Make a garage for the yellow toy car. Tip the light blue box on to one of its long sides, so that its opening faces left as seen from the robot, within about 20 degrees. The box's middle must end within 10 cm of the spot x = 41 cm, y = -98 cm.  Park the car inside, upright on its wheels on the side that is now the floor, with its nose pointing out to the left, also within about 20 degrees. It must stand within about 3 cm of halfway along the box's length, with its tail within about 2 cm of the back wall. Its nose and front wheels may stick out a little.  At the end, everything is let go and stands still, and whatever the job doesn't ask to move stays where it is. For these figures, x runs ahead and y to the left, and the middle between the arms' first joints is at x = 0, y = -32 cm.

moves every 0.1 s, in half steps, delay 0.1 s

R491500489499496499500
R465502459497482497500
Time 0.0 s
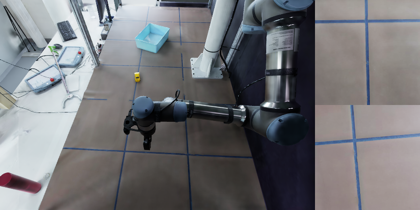C555 R502700747500600503512496599088 L491699336504600504508495600088

R426504409493462493500
R387508348488438489500
R354512282482414484500
R379510310485428486500
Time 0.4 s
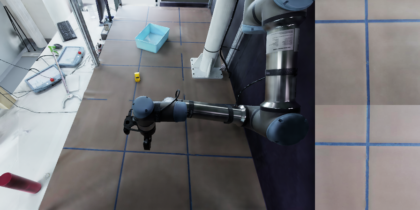C555 R492701735503600501495500600088 L491699336504600504508495600088

R370512261481416485500
R409510316485438489500
R402512261480422487500
R405514209475410485500
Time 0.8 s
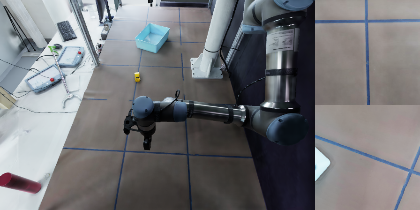C555 R478702710510599496464507593088 L491699336504600504508495600088

R425512255480424487500
R432510212474416487500
R457508285480438489500
R466506255477432489500
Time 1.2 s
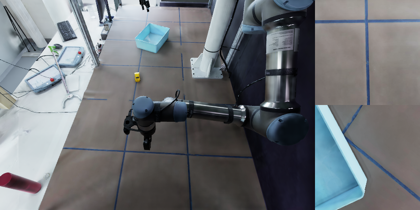C555 R468704678518598491436518574088 L491699336504600504508495600088

R477504243476430488500
R487502294481444491500
R494500303481448491500
R500500347484460493500
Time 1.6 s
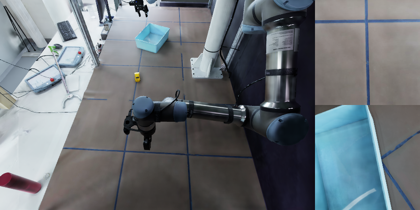C555 R465704651524596488420527554088 L491699336504600504508495600088

R502500392488472495500
R502500431493484496500
R501500460496492499500
R502500480
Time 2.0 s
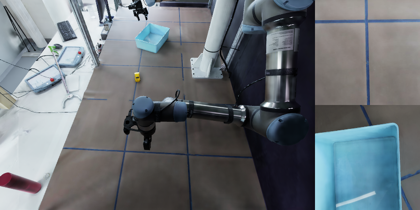C555 R465704639528595486415531543088 L491699336504600504508495600088

R501500490
R500500494
R498498496
hold
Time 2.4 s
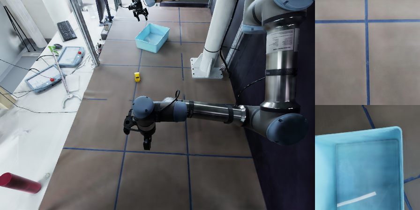C555 R466704638528595486415531543088 L491699336504600504508495600088

hold
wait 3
R499508504
R496532510504498504500
R489566517509496508500
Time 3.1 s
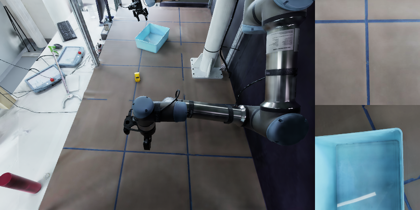C555 R465704637527595486415531542088 L491699336504600504508495600088

R485604527512496514500
R483636533515494519500
R480656536515496525500
R483662536515496528500
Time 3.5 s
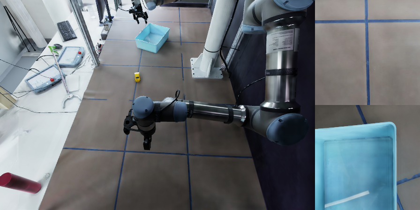C555 R463716640522597491412523542088 L491699336504600504508495600088

R484656532512498528500
R490636526508500527500
R494604521505500521500
R498570514503500514500
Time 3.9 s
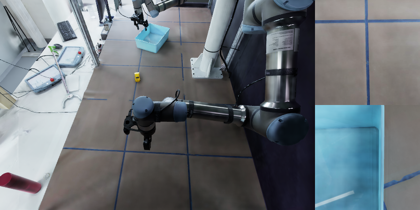C555 R461734643510599496410511542088 L491699336504600504508495600088

R500542511503500508500
R502524507
R502514507
R503508506
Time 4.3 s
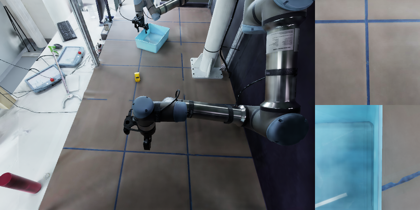C555 R461738644507600497409507542088 L491699336504600504508495600088

R503506506
R502504504
R502502504
hold
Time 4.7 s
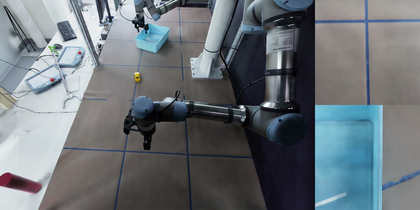C555 R461739644507600497409507542088 L491699336504600504508495600088

hold
hold
hold
R500500500500500500460
R499500499500500500460
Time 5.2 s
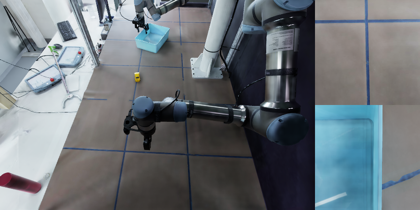C555 R461739644507600497409507542088 L491699336504600504508495600088

R499500499500500500460
hold
R499500499500500500460
R499498499500500500460
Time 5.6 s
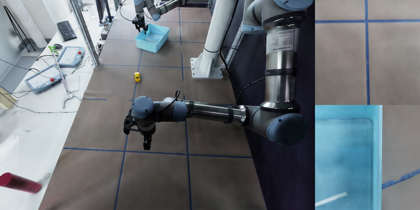C555 R461739645507600497409507542048 L491699336504600504508495600088

R499498499500500500460
R499498499500500500460
R500498500500500500460
R500500500500500500471
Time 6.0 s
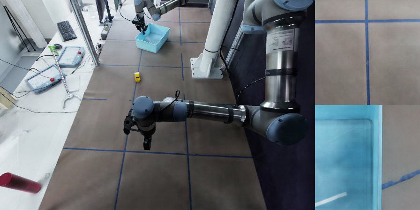C555 R461739644507600497409507542015 L491699336504600504508495600088

R500500500500500500486
R500500500500500500492
R500500500500500500495
hold
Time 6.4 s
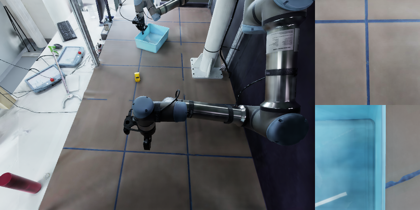C555 R461739644507600497409507542005 L491699336504600504508495600088

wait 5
R502488504500502503496
R506478508502504504496
R509466511502506507496
R512460514503508508496
R513456515505508510496
R512460514503508508496
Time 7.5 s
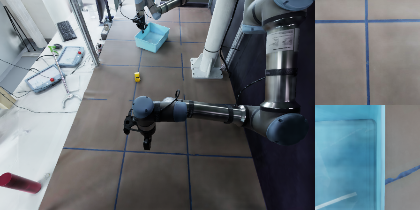C555 R462735645504600498410504544005 L491699336504600504508495600087

R515462516505508510496
R516464518505510510496
R519464521506510511496
R522464523506512511496
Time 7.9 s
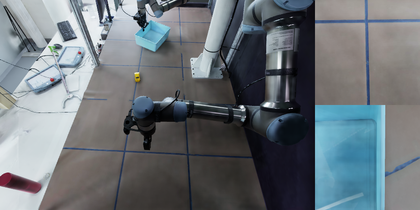C555 R464731647500600500412500547005 L491699336504600504508495600087

R521466522506510511496
R522468523506510511496
R524470525507510510496
R526470527507510510496
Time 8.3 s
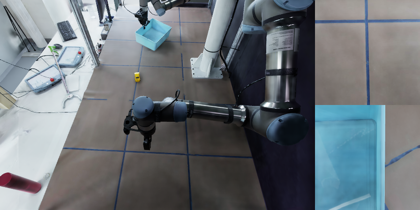C555 R466726650495600503414494551005 L491699336504600504508495600087

R528472529507512510496
R526474527507510510496
R528476526506510511496
R529476527506510511496
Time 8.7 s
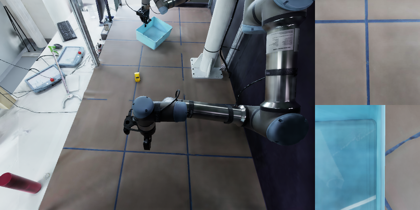C555 R469723653491599506417489554005 L491699336504600504508495600087

R529478527506510511496
R531476529507512510496
R531478529507510510496
R531478529507512510496
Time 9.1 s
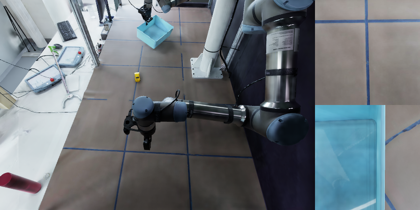C555 R472720657487599510420484558005 L491699336504600504508495600087

R532478530509512511496
R531478531509512511496
R531478531509512511496
R532478533509510511496
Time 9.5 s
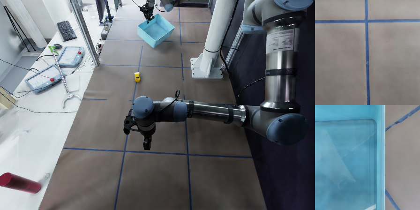C555 R475717661483598514424478561005 L491699336504600504508495600087

R526482525506508508496
R526482525506508508496
R526482525507508507496
R529480527509510508496
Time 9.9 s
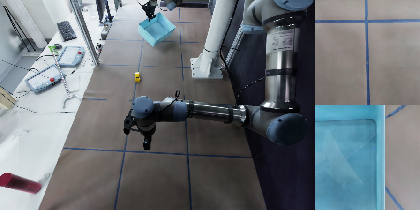C555 R478715664480596517427473563005 L491699336504600504508495600087

R531480529509510508496
R532478530510512510496
R526484525506510508496
R526482525507510510496
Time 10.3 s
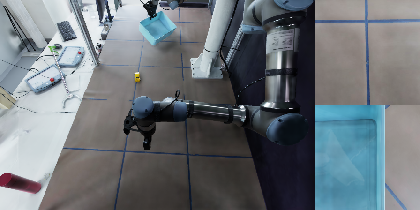C555 R482712668477595522431468565005 L491699336504600504508495600087

R526482527509510508496
R528480529510510510496
R529480530510512510496
R531478531510512510496
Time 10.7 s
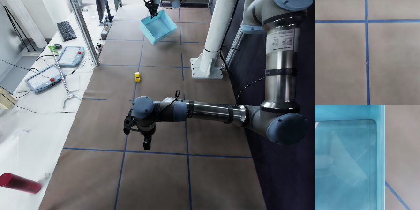C555 R485710671474593526435463566005 L491699336504600504508495600087

R531478531512512511496
R531476531512512511496
R531476531512514511496
R534476531513514512496
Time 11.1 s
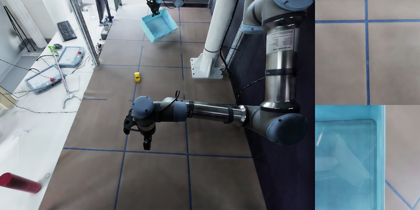C555 R488707675472590532440457568005 L491699336504600504508495600087

R529480527512512511496
R529478527513512509496
R528478529513514509496
R529476530515516511496
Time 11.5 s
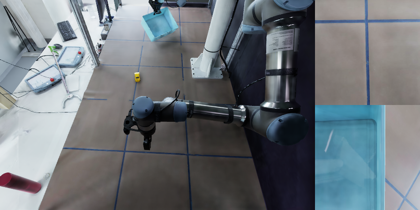C555 R491704678470587539446451568005 L491699336504600504508495600087

R529476530516516512496
R531476531517516511496
R531474531519518512496
R531474531519518512496
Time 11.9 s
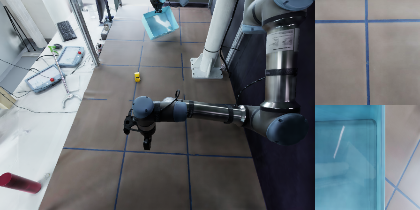C555 R495701682468583546453444568005 L491699336504600504508495600087

R528476529517516511496
R529476530519518512496
R529476530520518511496
R531476531522520512496
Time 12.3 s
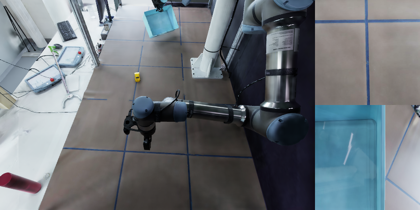C555 R498698686468577555461437567005 L491699336504600504508495600087

R525480526519516509496
R525478526523520511496
R525476526524522512496
R523478522524520512496
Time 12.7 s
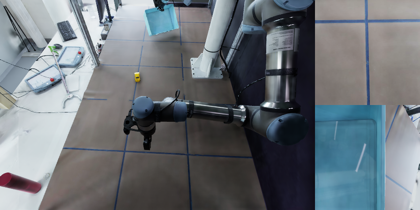C555 R501696689470571564470429564005 L491699336504600504508495600087

R525478523529524513496
R528478526532526513496
R523482522527522509496
R526486525531526510496
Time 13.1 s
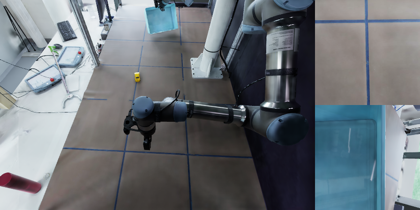C555 R504693692474561575480421557005 L491699336504600504508495600087

R526490527533528509496
R523494522529524507496
R523496522531524507496
R523498522530524506496
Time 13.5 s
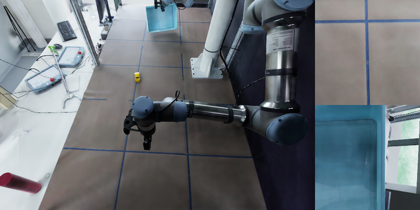C555 R507692695480550584488413549005 L491699336504600504508495600087

R523500522530524506496
R518500516523518505496
R518502516521518503496
R516504515521516503496
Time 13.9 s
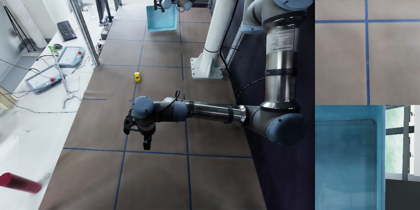C555 R510692698487540591494408540005 L491699336504600504508495600087

R516506515523516502496
R516506515523516502496
R515506514520514502496
R513506512518514501496
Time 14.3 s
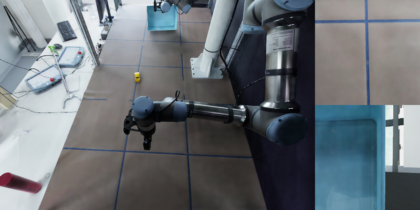C555 R511692700493531595498405531005 L491699336504600504508495600087

R512508511516512501496
R510508510514512500496
R510508507511510500496
R509508505511510500496
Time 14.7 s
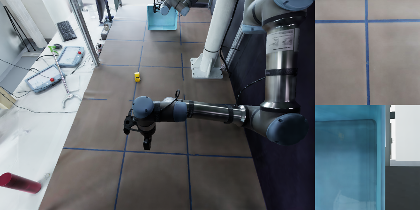C555 R512693701498525597500403525005 L491699336504600504508495600087

R509508505510508498496
R509508505508508500496
R509508505508506500496
R507506504508506500496
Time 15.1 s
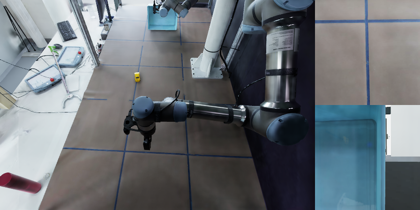C555 R513694701501522598500402522005 L491699336504600504508495600087

R507506504508506500496
R507506504507506498496
R506506505507506498496
R504506504506504500496
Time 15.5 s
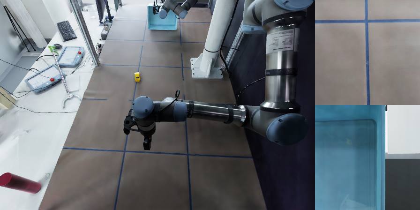C555 R514694702504518598501402518005 L491699336504600504508495600087

R504506504
R503506503
R503508500
R503508500
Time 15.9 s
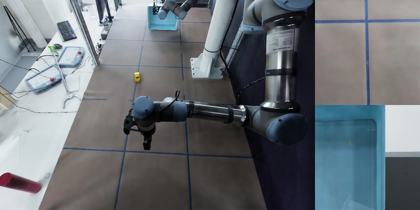C555 R514695703505517598501401517005 L491699336504600504508495600087

R503508500
R501506499
R501506499
hold
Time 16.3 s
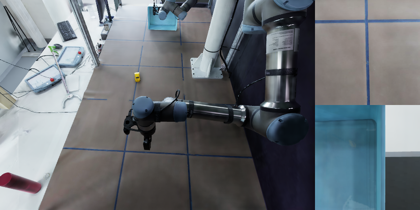C555 R514696702505517598501401517005 L491699336504600504508495600087

hold
hold
hold
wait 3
R500498500500500500540
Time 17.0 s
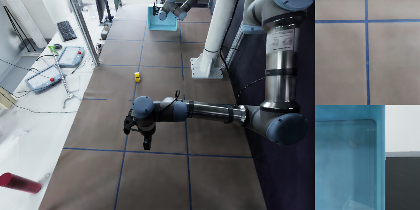C555 R515696702505517598501401517005 L491699336504600504508495600087

R500498500500500500540
R500498500500500500540
R500498500500500500540
R500500500500500500540
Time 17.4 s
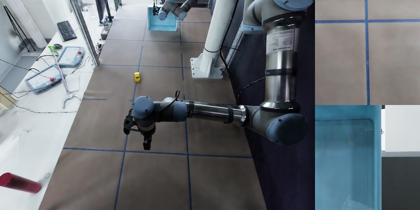C555 R515696702505517598501401517028 L491699336504600504508495600087

R499500501500500500540
R499500501500500500540
R499500501500500500540
R499500501500500500538
